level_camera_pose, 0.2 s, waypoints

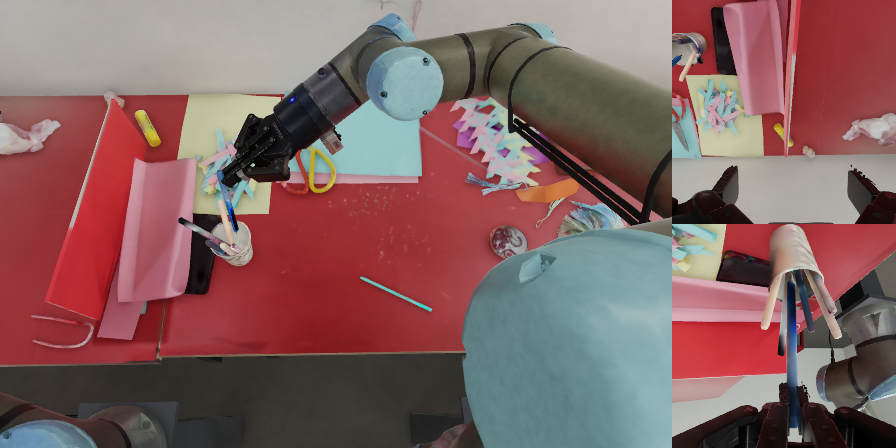R -155 534 314, -79 42 -45, 43 -15 -89, 8. L -407 347 295, -1 89 45, -100 -1 0, 87. Camera 754, 1 91 41, 100 -1 0
R461634329421542455543485411008 L398587324499589545400499500087

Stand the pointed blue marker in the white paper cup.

R461637328421542455543485411000
